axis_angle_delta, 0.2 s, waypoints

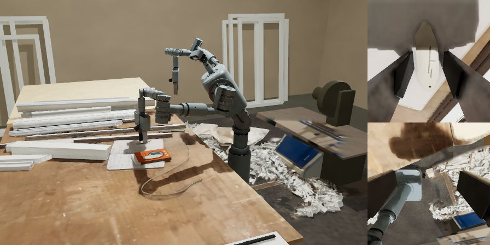R 446 -371 174, 0 0 -100, 0 -100 0, 87. L 609 280 26, 0 0 -100, 58 -82 1, 43. Base. Head 24 58. Camera 274 2142 830, 4 -94 -34, -100 -4 0

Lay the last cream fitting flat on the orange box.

right position: 0.0 0.0 0.0
left position: 0.0 0.0 -0.1; rotation: -0.38 -0.91 -0.18 0.1; gripper: 3.8
base: 0.0 0.0 0.0
